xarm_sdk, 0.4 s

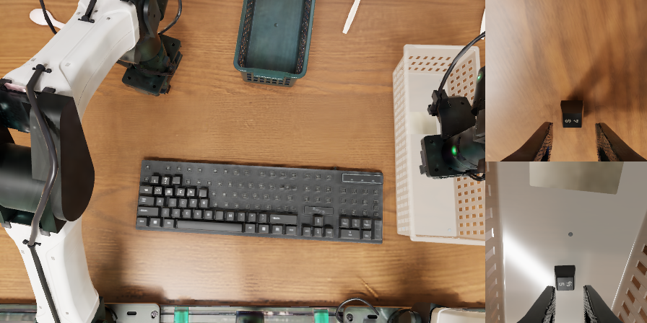R 277 -318 44, 5 -2 -100, 10 -99 3, 20. L 430 168 31, 0 0 -100, 94 -34 0, 31. Camera 133 3 719, 21 2 -98, 1 -100 -2
right.set_servo_cartesian([276.8, -318.2, 43.7, 178.5, -2.5, 5.9])
right.set_gripper_position(183)
left.set_servo_cartesian([429.6, 167.5, 31.0, 180.0, -0.2, 69.8])
left.set_gripper_position(286)

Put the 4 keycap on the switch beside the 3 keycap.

right.set_servo_cartesian([277.0, -318.2, 44.3, 178.3, -2.7, 5.9])
right.set_gripper_position(179)
left.set_servo_cartesian([427.3, 168.9, 24.1, 181.1, -0.2, 70.0])
left.set_gripper_position(288)
